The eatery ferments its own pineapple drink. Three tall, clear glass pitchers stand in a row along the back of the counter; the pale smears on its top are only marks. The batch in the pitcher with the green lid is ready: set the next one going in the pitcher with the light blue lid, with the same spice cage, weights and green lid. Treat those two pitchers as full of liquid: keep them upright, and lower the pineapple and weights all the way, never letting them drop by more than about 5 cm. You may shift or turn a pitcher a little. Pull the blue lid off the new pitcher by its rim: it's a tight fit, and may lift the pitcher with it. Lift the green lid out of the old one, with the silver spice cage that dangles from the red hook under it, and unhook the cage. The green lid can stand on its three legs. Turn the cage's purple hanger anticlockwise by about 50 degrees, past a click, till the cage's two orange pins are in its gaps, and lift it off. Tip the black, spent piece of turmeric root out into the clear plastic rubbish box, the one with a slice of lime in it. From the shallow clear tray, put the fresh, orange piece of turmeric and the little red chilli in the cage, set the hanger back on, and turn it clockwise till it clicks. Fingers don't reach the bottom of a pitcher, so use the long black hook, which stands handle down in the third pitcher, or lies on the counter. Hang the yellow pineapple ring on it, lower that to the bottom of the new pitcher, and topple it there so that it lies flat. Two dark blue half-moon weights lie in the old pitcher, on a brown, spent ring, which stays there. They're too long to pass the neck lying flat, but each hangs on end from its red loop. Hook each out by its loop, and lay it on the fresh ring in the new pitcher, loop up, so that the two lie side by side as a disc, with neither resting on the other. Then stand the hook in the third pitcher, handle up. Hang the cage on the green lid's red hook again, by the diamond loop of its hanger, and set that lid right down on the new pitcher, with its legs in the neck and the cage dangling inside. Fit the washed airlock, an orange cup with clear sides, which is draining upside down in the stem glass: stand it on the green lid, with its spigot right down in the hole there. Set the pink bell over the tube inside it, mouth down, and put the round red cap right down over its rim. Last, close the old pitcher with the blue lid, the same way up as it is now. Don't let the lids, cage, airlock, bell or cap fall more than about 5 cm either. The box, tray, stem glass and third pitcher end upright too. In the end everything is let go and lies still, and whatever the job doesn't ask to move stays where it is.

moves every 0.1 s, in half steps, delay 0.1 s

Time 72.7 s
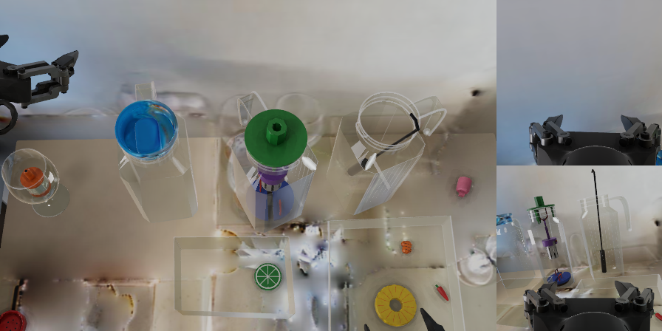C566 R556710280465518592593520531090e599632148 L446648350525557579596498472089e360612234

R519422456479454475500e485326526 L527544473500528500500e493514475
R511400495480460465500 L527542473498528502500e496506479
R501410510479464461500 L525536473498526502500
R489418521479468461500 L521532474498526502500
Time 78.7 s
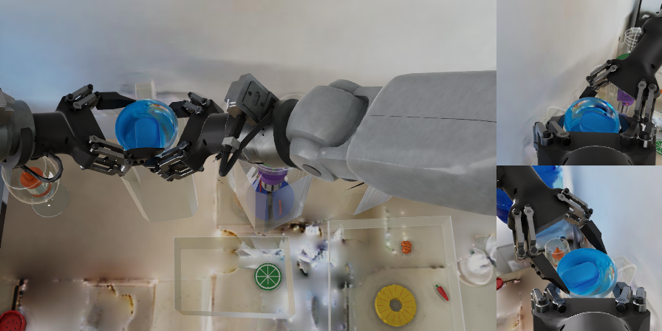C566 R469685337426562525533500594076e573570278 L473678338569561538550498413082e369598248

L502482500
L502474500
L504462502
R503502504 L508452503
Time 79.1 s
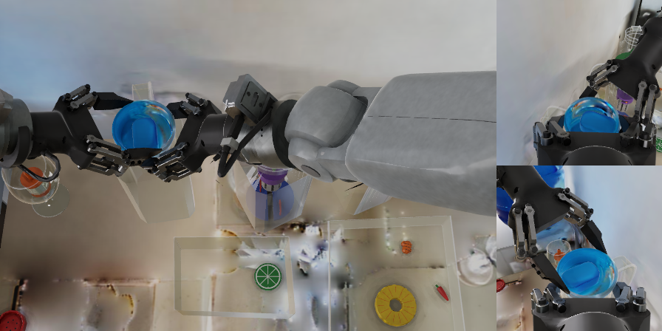C566 R468684336425561525532501595076e573570278 L472677337568563537550497414082e369597247

R507506505 L510440503504502497490
R509508505 L513430506507502495490
R503502506 L505458505
R502500504 L498490500
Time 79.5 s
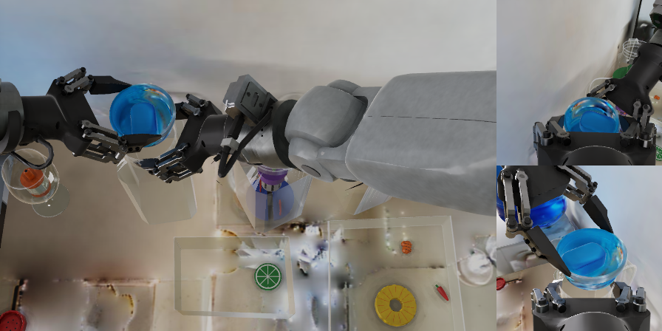C566 R469685336426562525532501595076e573570278 L474668338569561539550499413082e369595245

R502500504
R502500504
R502500504
R502500504
R502500504
hold
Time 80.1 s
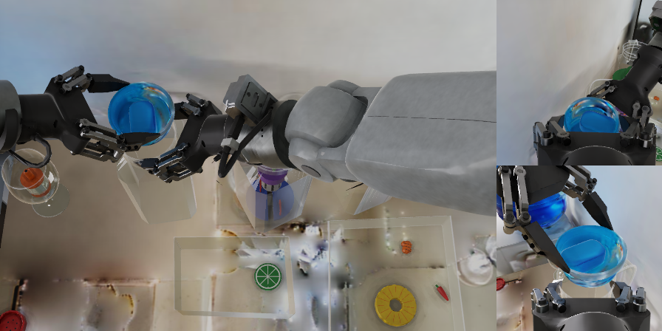C566 R469685337426562525532501595076e573570278 L473667338569561539550499413082e367597241

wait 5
R500498500500500500514 L473496460498486500490
R500498500500500500514 L443492421496470500490
R529476489500500500512 L441492392496466498490
R559454475e561476443 L447494391496468498490e457640356
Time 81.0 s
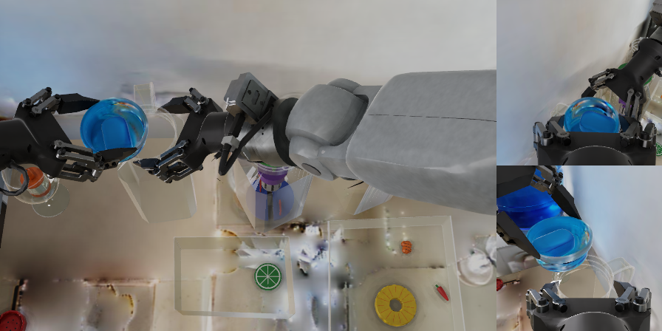C566 R470684337426562525533500595087e574570276 L464666329562562548563498422082e362604230

R570458450506492499500e569472430 L461512409498474496490e494534370
R564470433512486499500 L461534419498474498490e528416370
R555504398513476495485 L464580435498478500490e529406407
R547524379515468492485 L466618452496480500490e520440448
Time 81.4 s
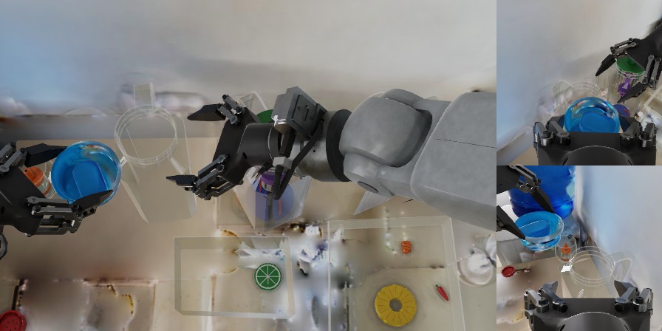C566 R483678325424561523522491597085e585565265 L456670316554561558575498434082e358612211

R548546371499464494481 L484642468494490497490e497506510
R551554377482466496489 L500644482
R560556390480470500494e523520509 L503642492
R564556391481470504500e532532516 L500640496
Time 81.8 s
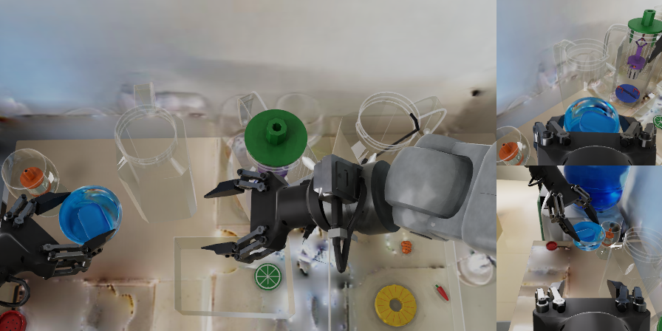C566 R493687301422563501496494600067e591566261 L454698313552562559577497436082e358616211

R543540431486484502500 L500638496
R513516477492498501500 L498638498
R499502492 L498622498
R499502492e514510498 L497606496
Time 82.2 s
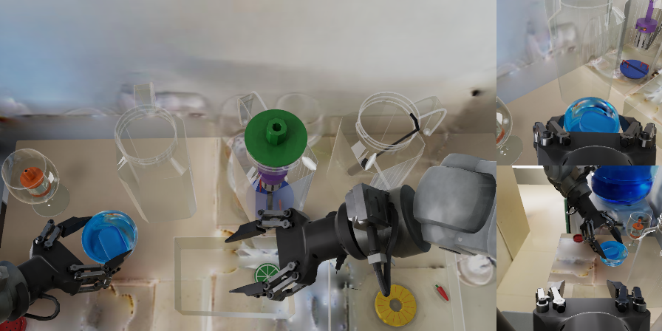C566 R499691294422562492490500599067e595569262 L455724313552562559577496437082e357638215

R499502492e518512498 L498574496
R497498492 L497552496e509546491
R499500492 L498524498498500500514e505526491
R499500492 L498510496498498500508
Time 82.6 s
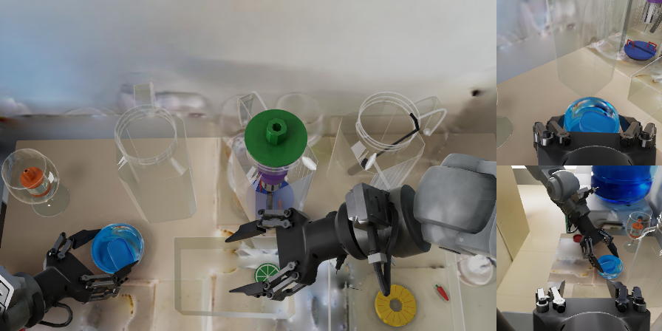C566 R499691294422562492490500600067e596570261 L454734313552562559577495437082e358648214

R499502492 L498504498500500502506
R499502492 L502502496
R499502492 L502500496
R499500492 L502500498
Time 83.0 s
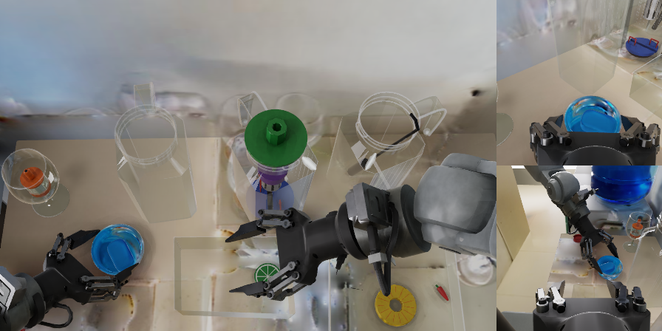C566 R499691294422562492490500600067e597570261 L454735313551563559577496437088e358649214

R499500492
R499500492
R499500494
R499500494
R499500494
R499500494
R499500494
R499500494
R498500496
hold
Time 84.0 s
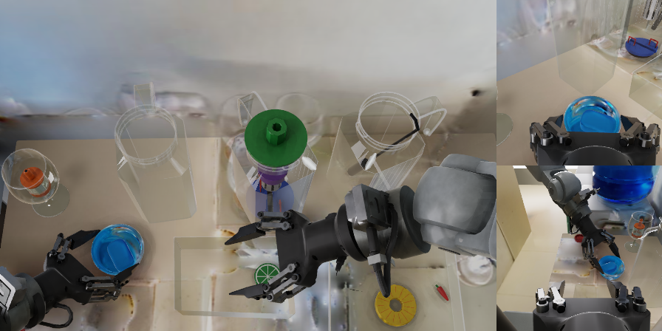C566 R499692293422562491490501599067e597570261 L454735313551563559577496437088e358647214

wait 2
L483466476
L463432453
L475408457503514506496
L498400466503526508500
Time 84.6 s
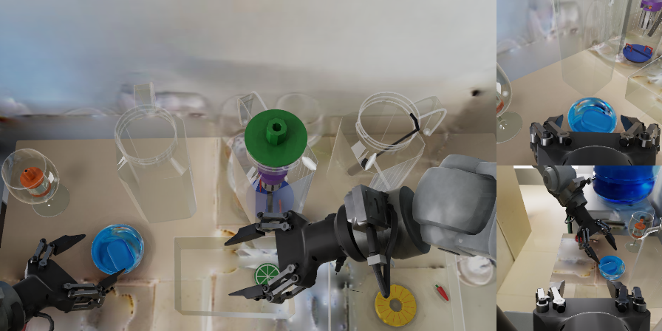C566 R498692293422562491489501599067e597570261 L449723306553563557575496434088e357625215

L516384482507534509489
L525380493509538511491e534374498
L538378503509540509486e531410496
L545382508507542507490
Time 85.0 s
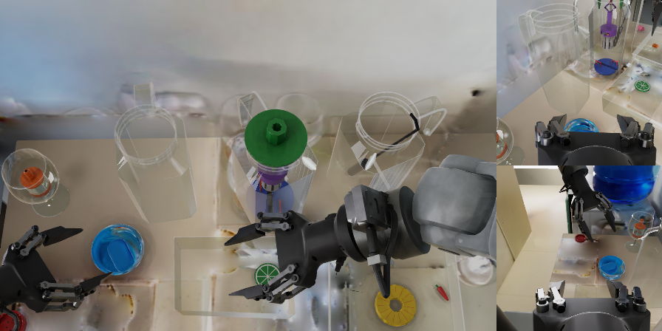C566 R498692293422562491489501599067e597570261 L454703302562564546558502419077e361601216

L558390519508542503485
L564398534508540499489
L579416546505538493484
L588432559503538488489
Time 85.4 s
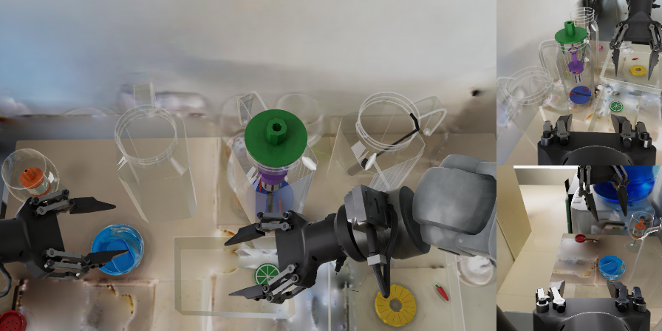C566 R498692293422562491489501599067e597570261 L469680306574562525527505404057e365596226

L592452570500536486488
L591466578498534484493
L586478587496532483500
L583482595494530483500
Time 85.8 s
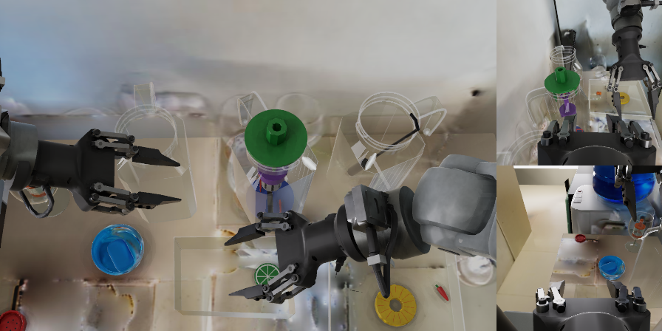C566 R498692293422562491489501599067e596570261 L488671318585552502501502400046e378591255

L582484603494530481500
L580486606494528481500
L544494572497514490500
L512498536
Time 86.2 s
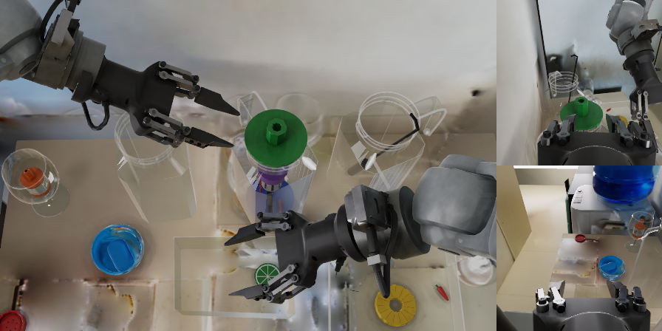C566 R498692293422562491489501599067e596570261 L502668333589543483482498402046e393594278

L499498510
hold
hold
L527510497
L553520492
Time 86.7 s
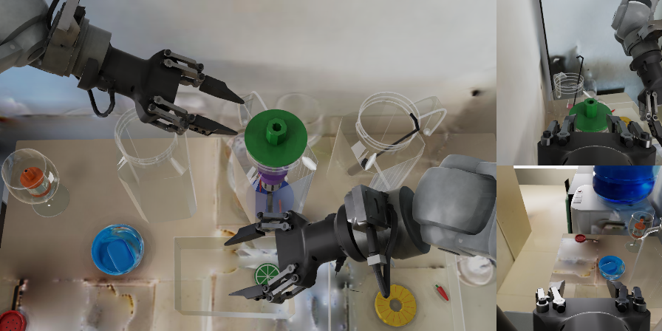C566 R498692293422562491489501599067e596570261 L503668336589542484483499402046e395596281

L562524485
L556522487500500500500
L543518491
L533516490
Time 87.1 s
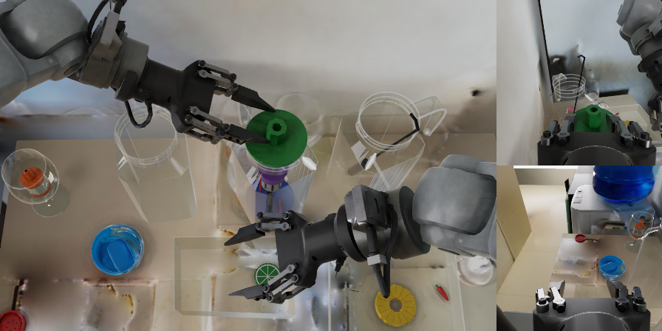C566 R498692293422562491489501599067e596570261 L514673334589542484483499401046e400596285

L519508494498500500465
L508502497498500500465
L502500500500500500475
L502500500500500500487
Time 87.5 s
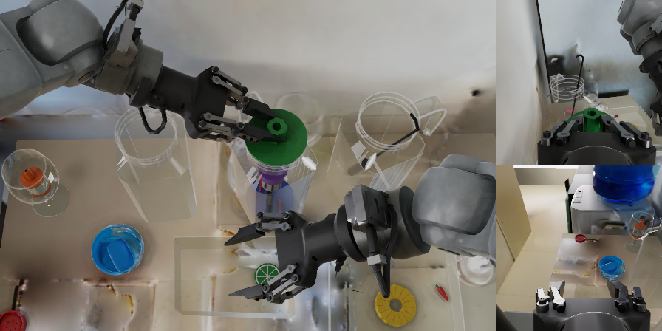C566 R498692293422562491489501599067e596570261 L517674333589542484483498401025e402597286

L502500500500500500486
L502500500500500500486
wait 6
L500492500
L500482500
L500458500
L500440498
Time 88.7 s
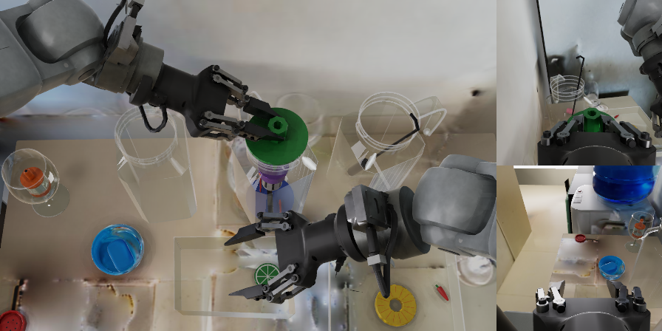C566 R498692293422562491489501599067e596570261 L517672333589542484483498401025e402595285

L500416500
L500402498
L500384500
L500378502
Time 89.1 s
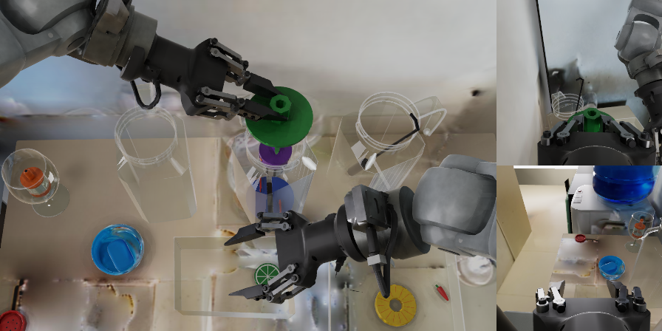C566 R498692293422562491489501599067e596570261 L517656333589542483483497402025e401589281

L496382502
L493392495e486470466
L482418482502496498490e471478458
L473438471502494498490
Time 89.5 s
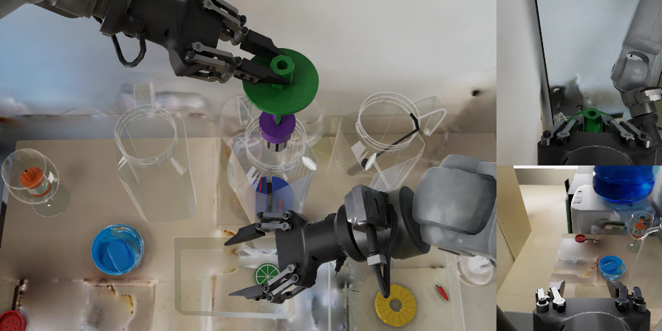C566 R498692293422562491489501599067e596570261 L515633332589542485484498401025e398581272

L461474453500492500490
L454500444500490500490
L444532433500486500490
L442550427500484500490
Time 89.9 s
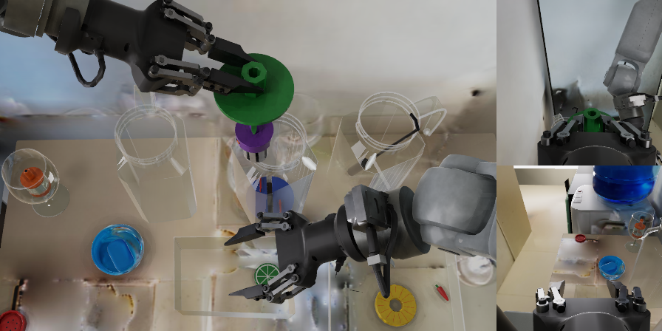C566 R498692293422562491489501599067e596570261 L507630324590542492491499400025e388581261

L443564425498482500490
L448568427498480500490
L455572426498480500490
L461574425498480500490
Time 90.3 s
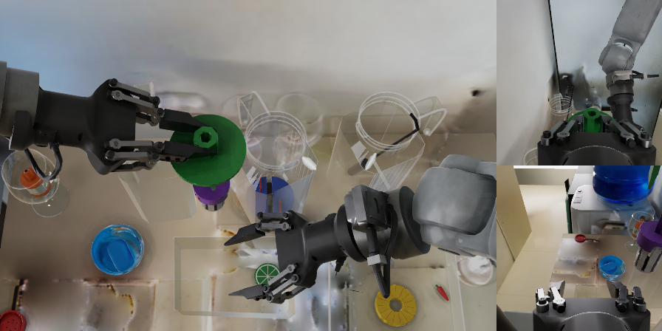C566 R498692293422562491489501599067e596570261 L494645311590542508509500400025e370591241

L471576424498480500490
L479574423498482498490
L488574430498486498490
L495572439498490498490
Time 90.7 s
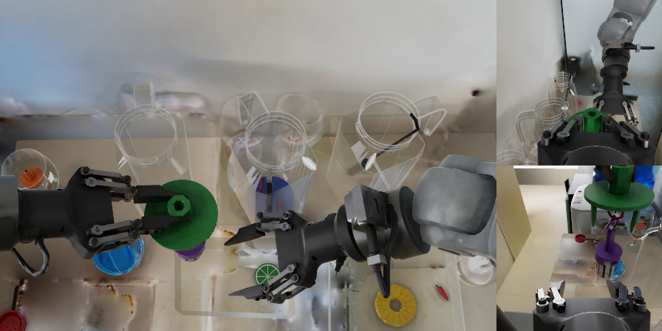C566 R498692293422562491489501599067e596570261 L488659300588543520522500403025e360607227

L500562452498492498490e479606453
L505550462498494498490e489598460
L505534478
L505524489
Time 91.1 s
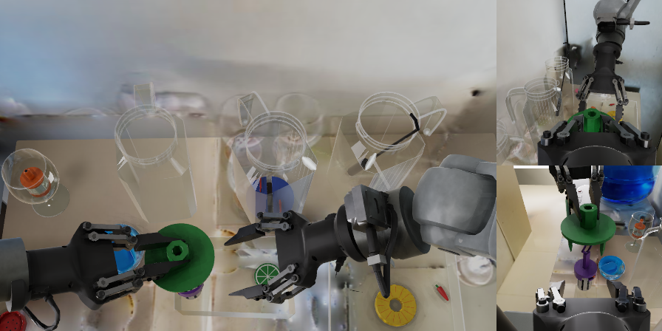C566 R498692293422562491489501599067e596570261 L487672292587543525528499404025e356625218

L502512496
L500506496
hold
hold
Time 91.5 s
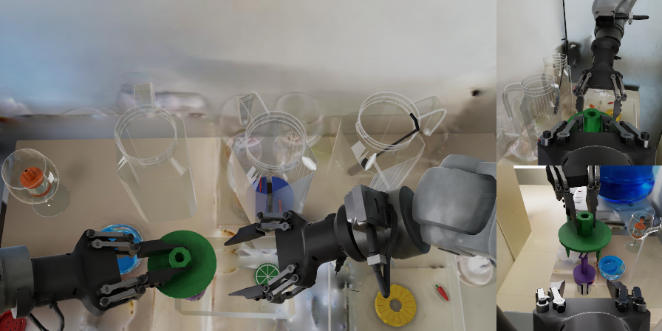C566 R498692293422562491489501599067e596570262 L488674291587543525528499404025e356626218

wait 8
R474520495500510500500
R449542490500520500500
R439552474498518500500
R439550474496512500500
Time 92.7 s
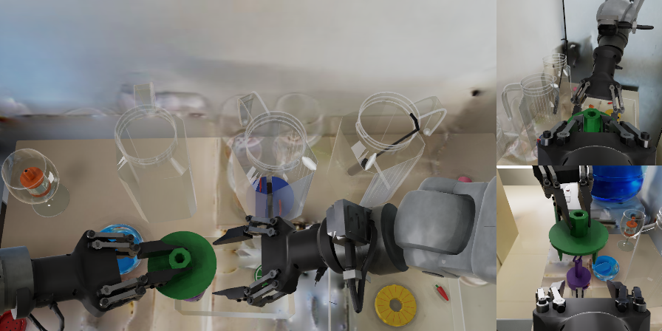C566 R492696293422562500500499600067e594572266 L488674291587542525528499404025e356627217

R450540480
R461534487
R480520496500500500466
R492508499500500500466
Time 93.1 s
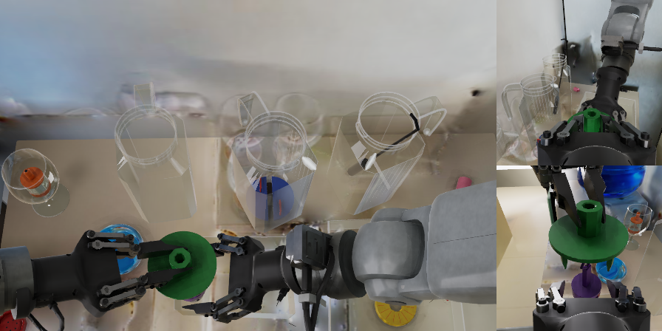C566 R483704291422562503504500600058e588577277 L488674291587542525528499404025e356627217

R498500500500500502476
R498500500500500502488
R500500500500500500488
R500500500500500500488
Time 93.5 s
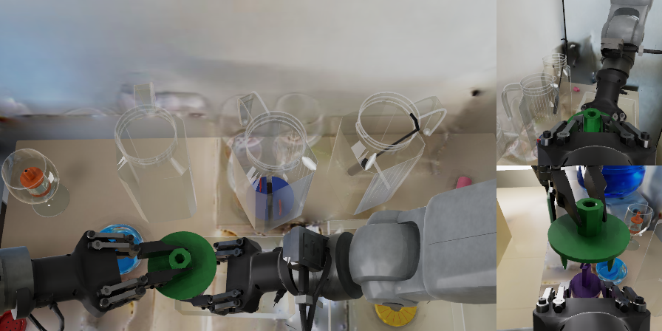C566 R483704291422562503504501600045e587578278 L488674291587542525528499404025e356626218

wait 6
L500508500
L500516500
L507520509
L512520520
L513516524
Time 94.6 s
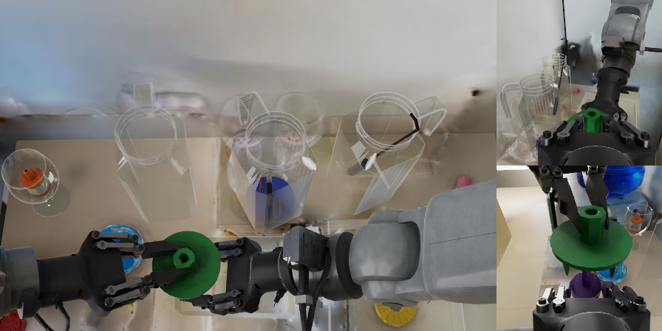C566 R483704291422562503504501600045e587578278 L489676292587542525528499404025e357620221

L515510526
L508488517
L501466510
L498438504
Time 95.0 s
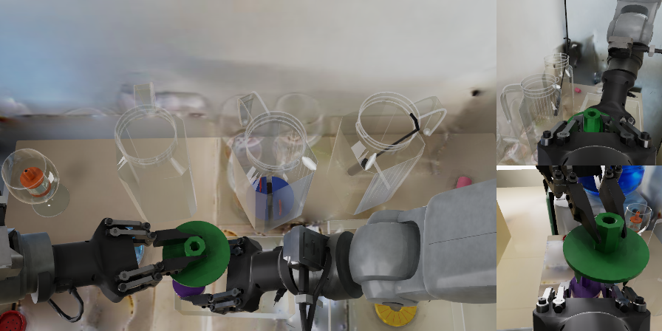C566 R483704291422562503504500600045e587578278 L492675296587542525528498404025e360610230

L495424495
L496450498
L500482502
hold
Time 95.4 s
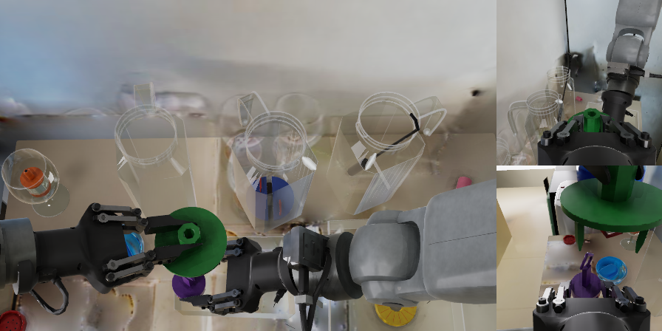C566 R483704291421562503504501600045e587578278 L491664296587542525528499404025e358613224

hold
L498504500
L498504500
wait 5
L454510515500498500490
L408518527500496500490
L394530546498486496490
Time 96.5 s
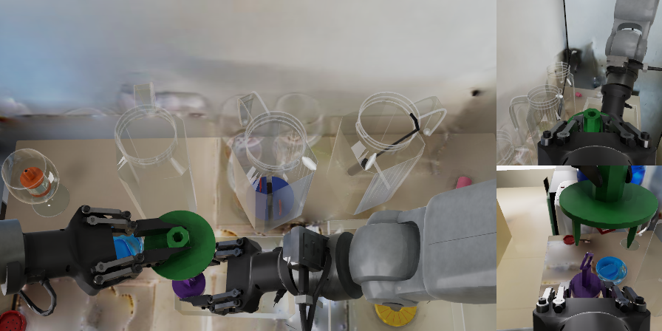C566 R483704291421562503504501600045e587578278 L485666296587544524527499404025e358622219

L400536544501482494490
L413554538501474494490
L418578530498466498490e540568402
L430592516496460498490e544540388
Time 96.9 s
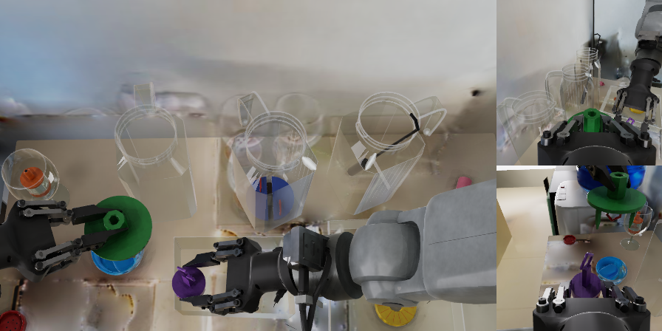C566 R483704291421562503504501600045e587578278 L466676304583542537541499409025e364661201

L432600512498454500490
L435596504498452500490
L431592502498450500490e561508393
L423586501500448498490e560494401
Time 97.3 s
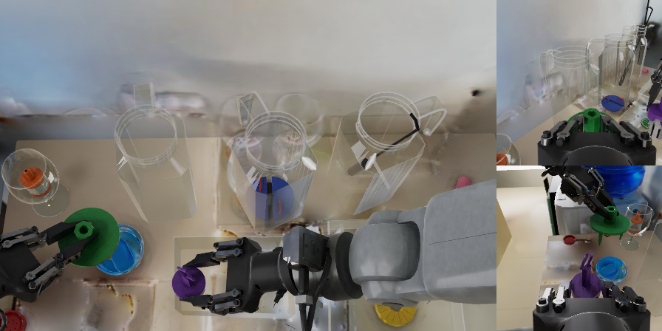C566 R483704291421562503504501600045e587578278 L449698308562542566573499431025e377670176

L418586496498448498490
L420580494496450498490
L420576496498452498490
L448576496498470500490
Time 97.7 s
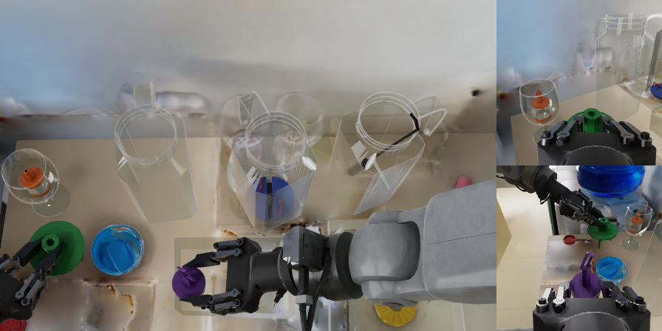C566 R483704291421562503504501600045e587578278 L434712309538541583591499458025e388671162

L478578495496486500490e504502498
L492558499e489498509
L496542498
L496520500500500500522
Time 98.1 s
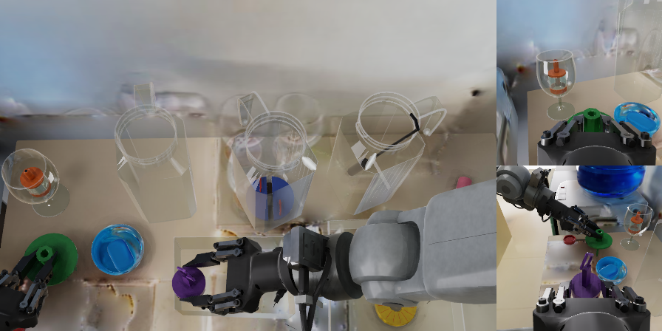C566 R483704291421562503504501600045e587578278 L429725308530542586595498468025e392672160

L498508502500500500522
L498504500500500500517
L498502500500500500505
L498504500
